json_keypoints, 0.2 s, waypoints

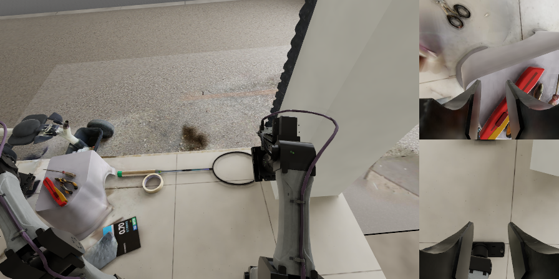R 276 -252 301, 47 1 -88, 0 -100 -1, 42. L 296 523 260, 19 56 -80, 98 -16 11, 29. Camera -42 -57 886, 64 -4 -77, -7 -100 0
{"right": {"points": [219.7, -253.5, 407.5, 275.6, -221.1, 301.8, 275.7, -283.0, 300.9]}, "left": {"points": [273.6, 454.9, 356.8, 320.2, 518.6, 263.1, 271.7, 526.6, 257.5]}}

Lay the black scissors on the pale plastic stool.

{"right": {"points": [220.0, -252.1, 407.8, 275.9, -220.8, 301.7, 275.5, -283.0, 301.3]}, "left": {"points": [266.2, 590.5, 216.9, 249.6, 673.0, 127.2, 204.3, 643.0, 124.4]}}
